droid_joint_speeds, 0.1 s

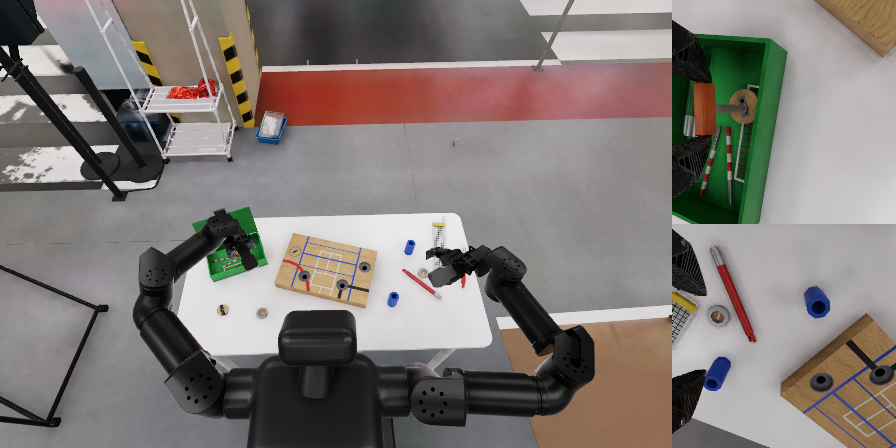R joints -121 -94 126 -111 5 -13 55, 430 -385 206, 34 25 -91, 79 45 42, 70. L joints -95 46 -116 -73 -23 -22 -55, 568 327 92, 23 14 -96, -51 86 0, 50. Camera -108 -42 1327, 55 -1 -84, -2 -100 -1

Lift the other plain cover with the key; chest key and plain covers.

[0.00, 0.00, 0.00, 0.00, 0.00, 0.00, 0.00, 0.26, 0.00, 0.01, 0.00, -0.02, 0.00, 0.01, -0.01, 0.92]
